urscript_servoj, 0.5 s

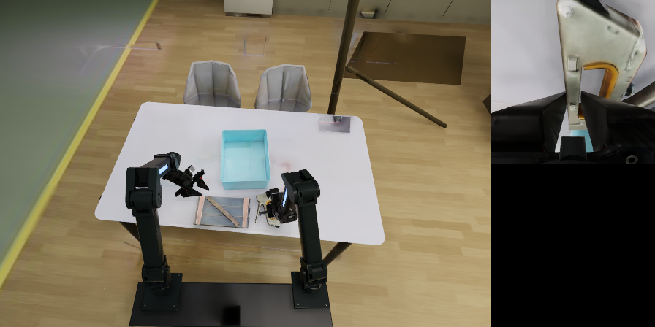R joints 14 137 43 38 4 1, 361 -173 15, 49 8 -87, -17 99 0, 14. L joints 2 121 80 -51 42 -11, 366 147 201, -8 -66 -75, -28 74 -62, 42. Camera -152 -27 1216, 54 -1 -84, -1 -100 0
servoj([0.2436, 2.3892, 0.7545, 0.6651, 0.0680, 0.0130]) # right
rq_move(214) # right
servoj([0.0374, 2.1173, 1.4019, -0.8913, 0.7272, -0.1936]) # left
rq_move(128) # left

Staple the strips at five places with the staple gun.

servoj([0.2782, 2.1171, 0.7086, 0.4158, 0.0322, 0.0873]) # right
rq_move(255) # right
